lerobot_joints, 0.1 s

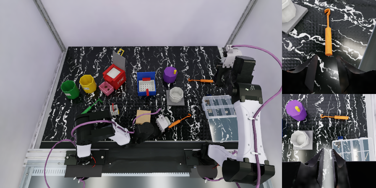R joints -7 62 73 -47 -6 -3, 296 -327 288, 81 0 -58, 0 -100 0, 11. L joints -75 108 35 54 -14 -1, 154 -112 49, 47 -83 -31, -88 -47 -6, 37. Camera -176 11 952, 51 1 -86, 0 -100 -1
{"right_j1.pos": -7.4, "right_j2.pos": 61.6, "right_j3.pos": 73.4, "right_j4.pos": -46.8, "right_j5.pos": -6.4, "right_j6.pos": -2.7, "right_grip.pos": 13, "left_j1.pos": -75.5, "left_j2.pos": 107.7, "left_j3.pos": 35.0, "left_j4.pos": 54.3, "left_j5.pos": -14.5, "left_j6.pos": -0.8, "left_grip.pos": 44}

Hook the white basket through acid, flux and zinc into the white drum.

{"right_j1.pos": -7.4, "right_j2.pos": 61.6, "right_j3.pos": 73.4, "right_j4.pos": -46.8, "right_j5.pos": -6.4, "right_j6.pos": -2.7, "right_grip.pos": 12, "left_j1.pos": -75.0, "left_j2.pos": 109.5, "left_j3.pos": 37.7, "left_j4.pos": 59.4, "left_j5.pos": -14.5, "left_j6.pos": -3.3, "left_grip.pos": 45}
